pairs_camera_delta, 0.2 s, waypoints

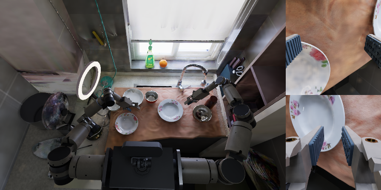R 345 63 1253, -48 50 72, 87 13 48, 24. L -59 115 1260, 54 44 71, 84 -23 -49, 76. Camera 1238, -2 -50 -87

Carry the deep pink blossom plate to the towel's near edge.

R: position x=+0 y=+0 z=+0 rotation rx=-0.1 ry=+0.0 rz=+0.0 | L: position x=+74 y=-4 z=+14 rotation rx=-0.8 ry=+4.5 rz=-6.1
